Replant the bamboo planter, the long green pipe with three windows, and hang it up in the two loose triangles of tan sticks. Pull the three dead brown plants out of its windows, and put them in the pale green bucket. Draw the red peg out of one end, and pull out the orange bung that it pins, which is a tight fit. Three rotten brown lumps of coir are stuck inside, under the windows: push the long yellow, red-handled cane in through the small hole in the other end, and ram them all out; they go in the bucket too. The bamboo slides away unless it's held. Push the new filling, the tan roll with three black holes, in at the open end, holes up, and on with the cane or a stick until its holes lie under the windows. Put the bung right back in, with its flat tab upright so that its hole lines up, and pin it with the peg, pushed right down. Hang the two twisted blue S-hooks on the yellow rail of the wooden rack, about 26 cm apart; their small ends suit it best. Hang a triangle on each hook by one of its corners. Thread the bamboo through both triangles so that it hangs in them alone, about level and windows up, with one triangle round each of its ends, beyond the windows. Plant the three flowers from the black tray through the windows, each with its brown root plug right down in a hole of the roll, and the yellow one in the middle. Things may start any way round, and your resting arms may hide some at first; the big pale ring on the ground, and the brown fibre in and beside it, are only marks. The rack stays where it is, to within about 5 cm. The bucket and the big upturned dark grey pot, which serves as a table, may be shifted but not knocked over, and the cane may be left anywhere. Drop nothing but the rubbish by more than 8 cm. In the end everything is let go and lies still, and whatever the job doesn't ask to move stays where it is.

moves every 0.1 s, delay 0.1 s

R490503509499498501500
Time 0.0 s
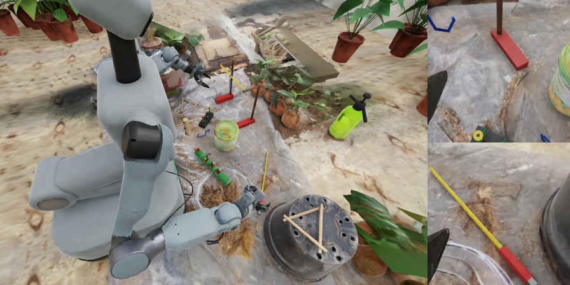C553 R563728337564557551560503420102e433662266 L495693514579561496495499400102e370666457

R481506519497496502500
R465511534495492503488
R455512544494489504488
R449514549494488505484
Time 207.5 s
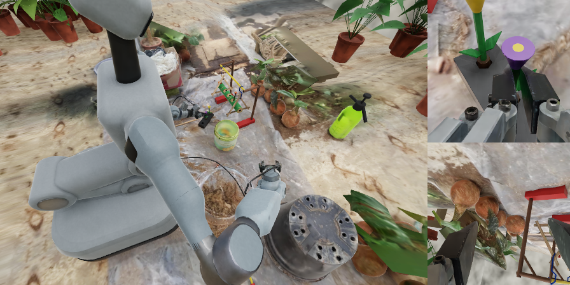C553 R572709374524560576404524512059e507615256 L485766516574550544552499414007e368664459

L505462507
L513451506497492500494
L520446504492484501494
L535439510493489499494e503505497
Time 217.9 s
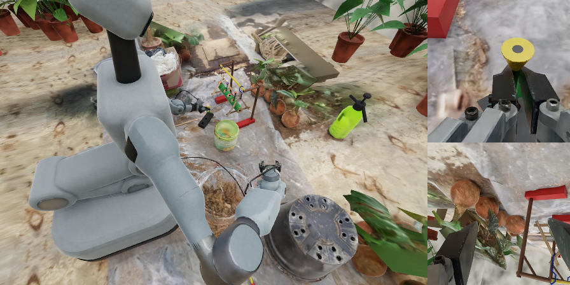C553 R572709374524560576404524512059e507615256 L491764529574550545552500414007e375668459

L499502499
L499502499
L499502499
L499502499
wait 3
L500492501
L501483502
L503468505
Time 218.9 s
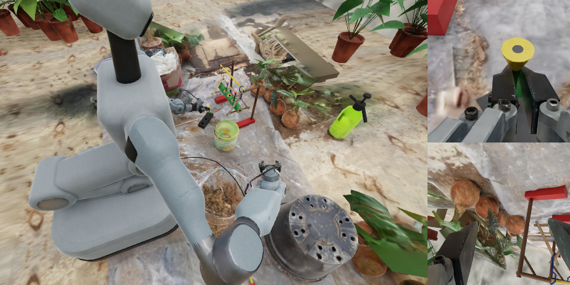C553 R572709374524560576404524512059e507615256 L491764528573552544552500414007e374667460

L507456508
L518443508502501498493
L528435506501502499493
L540429504501504499493
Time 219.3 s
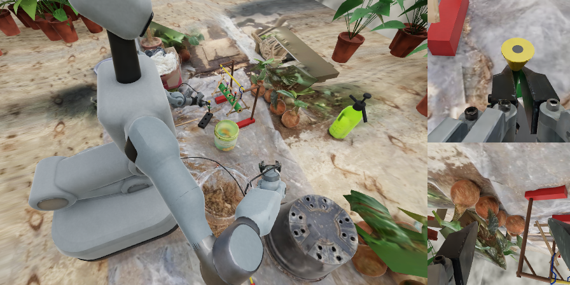C553 R572709374524560576404524512059e507615256 L493749530573553544552500414007e369661464

L546428503501504499493e507495514
L548430502500504499493e513501512
L548429503501503498493
L537443505502502498493
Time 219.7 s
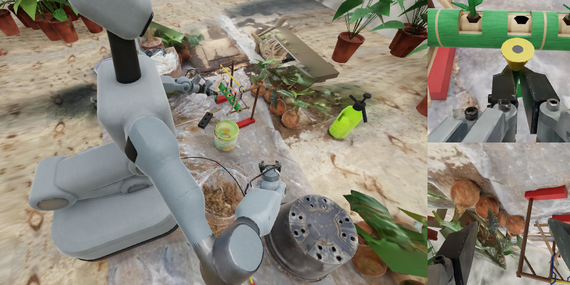C553 R572709374524560576404524512059e507615256 L509724531573556539547500412007e371658470

L527458502501502498493
L513479502
L507487503
L502494503
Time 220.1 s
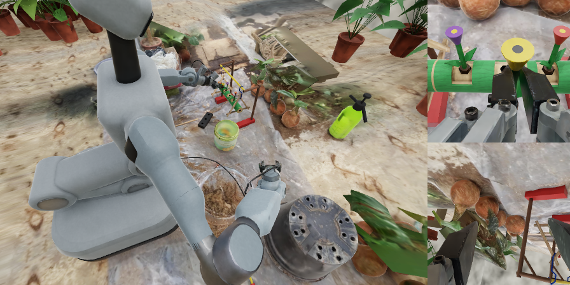C553 R572709374524560576404524512059e507615256 L517712531574555538545500411007e375658474

L502494503
L502494503
L502494503
L502494503
L502495502
L502496501
L501498501
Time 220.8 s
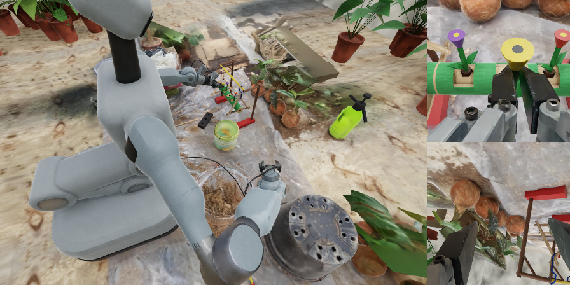C553 R572709374524560576404524512059e507615256 L517711532575555538545500411007e376658475

hold
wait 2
L509500504
L518500509
L525501512
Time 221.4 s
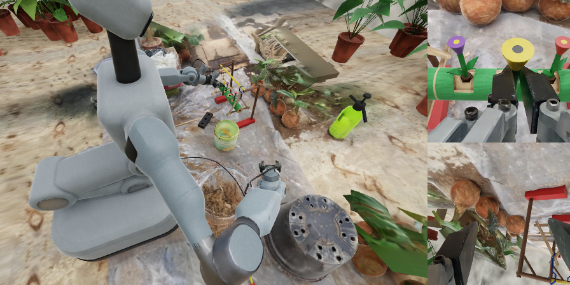C553 R572709374524560576404524512059e507615256 L520711533575554538546500411007e378658476

L529502514
L525503511e525501513
L520506508e520499512
L512508506
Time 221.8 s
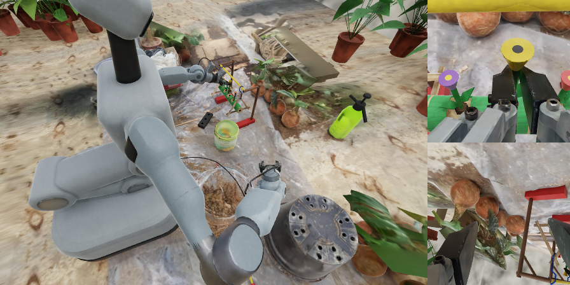C553 R572709374524560576404524512059e507615256 L530711538575554538545500411007e388660480

L507508504
L503510501
L501512498
L500512497
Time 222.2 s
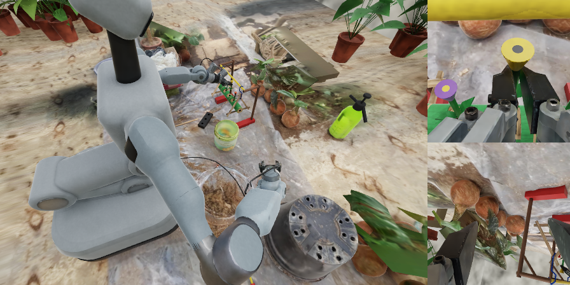C553 R572709374524560576404524512059e507615256 L533713540575554539546501411007e391660481

L500511497e501497503
L500511498e501497504
L499511500
L499507499
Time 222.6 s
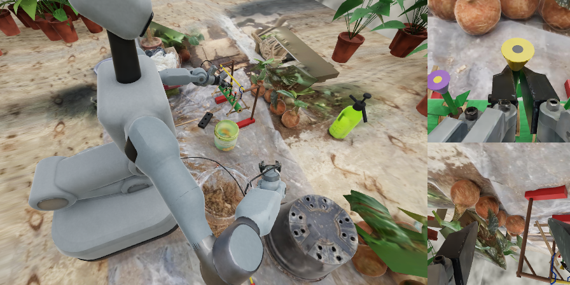C553 R572709374524560576404524512059e507615256 L533716539575554538545500411007e391660482

L500503498
L500502498
L500502498
L500502498
L500502498
L500502498
L500502498
L500502498
L500501499
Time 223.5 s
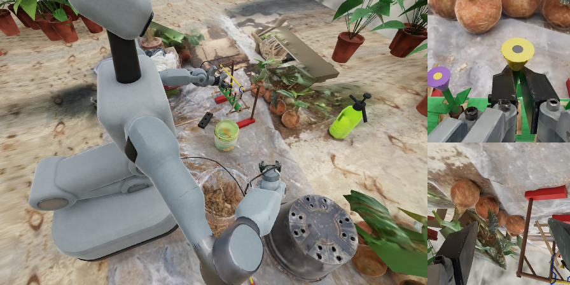C553 R572709374524560576404524512059e507615256 L533718539575554538546500411007e392660482

hold
hold
L500506500
L499511500
L499515500
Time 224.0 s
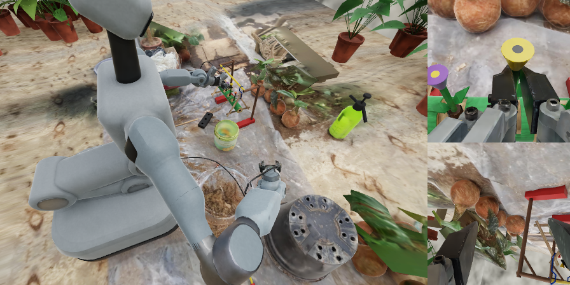C553 R572709374524560576404524512059e507615256 L533719539575554538545500411007e392660481

L499514501
L499508501500500500521
L500502501500500500521
L500499501500500500517
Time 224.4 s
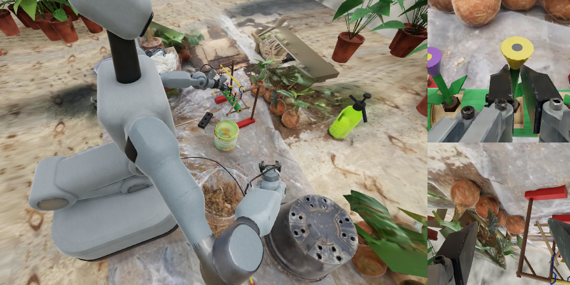C553 R572709374524560576404524512059e507615256 L532723539575554538545500411016e392661481

L500500501500500500505
hold
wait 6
L492494496
L483488492
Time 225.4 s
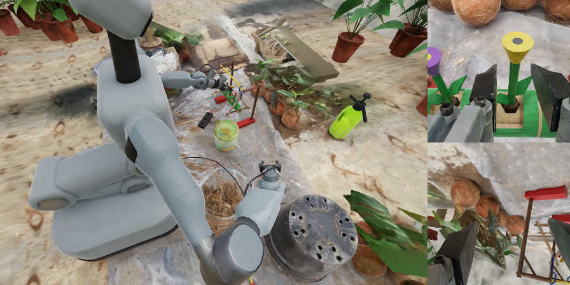C553 R572709374524560576404524512059e507615256 L532723539575554538545500411027e391661481

L471478486501500500507
L464472481501500500507
L460468476500500500524
L459466475500501500520
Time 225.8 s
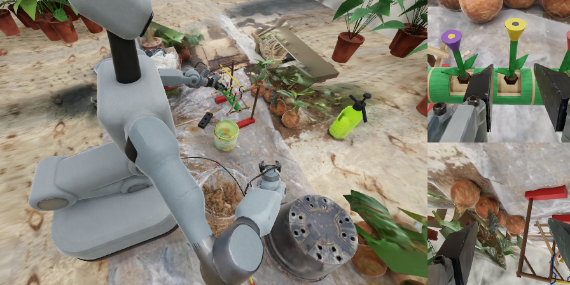C553 R572709374524560576404524512059e507615256 L519715533574554539546501411036e379654480

L470474481500501500520
L480483488500500500510e478491488
L490492494500500500506e489498491
L497497497
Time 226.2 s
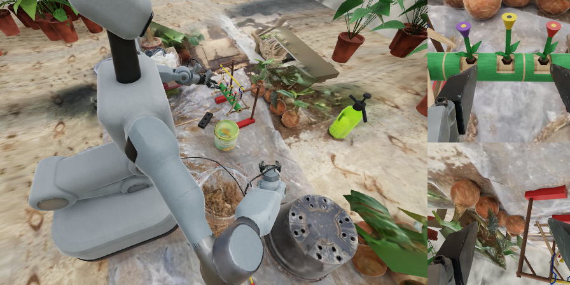C553 R572709374524560576404524512059e507615256 L509706527574554539546501411059e366647477

hold
hold
hold
hold
hold
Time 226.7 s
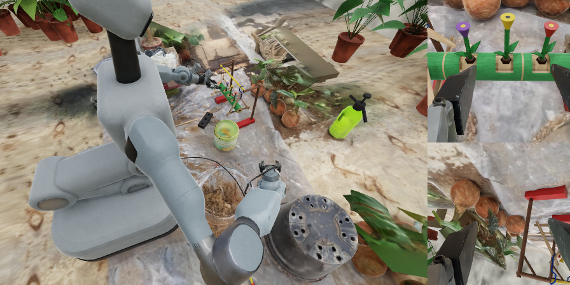C553 R572709374524560576404524512059e507615256 L508706527575554538545501411060e365647476

hold
hold
hold
hold
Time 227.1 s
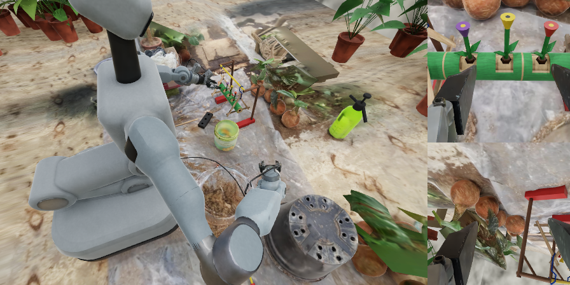C553 R572709374524560576404524512059e507615256 L508706527575554538545501411060e365647476

hold
hold
hold
hold
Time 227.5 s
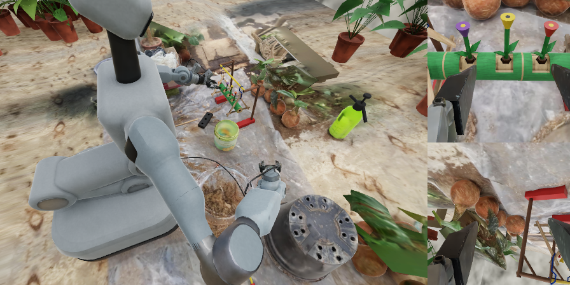C553 R572709374524560576404524512059e507615256 L508706527575554538545501411060e365647476

hold
hold
hold
hold
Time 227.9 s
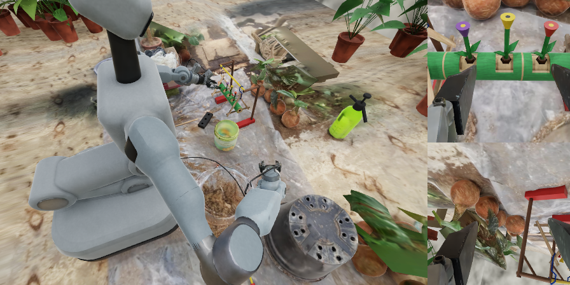C553 R572709374524560576404524512059e507615256 L508706527575554538545501411060e365647476

done
